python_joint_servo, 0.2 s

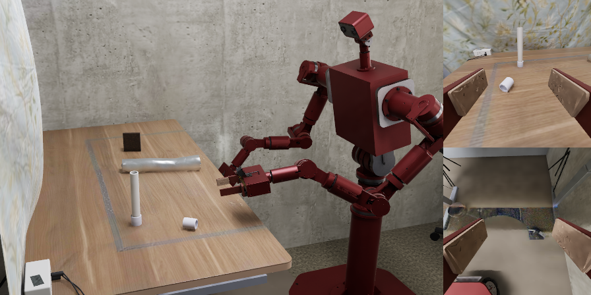R joints 117 -76 -85 -76 20 53 -10, 558 -407 -227, 65 2 -76, -1 -100 -3, 74. L joints 37 97 -69 -76 12 38 -19, 756 261 120, 97 -20 -16, -21 -98 -2, 74. Base. Camera 1270 1694 809, -32 -88 -34, -94 34 0
right.servo_j([2.046, -1.334, -1.481, -1.322, 0.340, 0.929, -0.169])
right.gripper.move(0.074)
left.servo_j([0.654, 1.699, -1.197, -1.326, 0.215, 0.662, -0.325])
left.gripper.move(0.074)
base.move(0.000, 0.000, 0.000)

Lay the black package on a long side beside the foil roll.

left.servo_j([0.542, 1.691, -1.192, -1.241, 0.167, 0.666, -0.334])
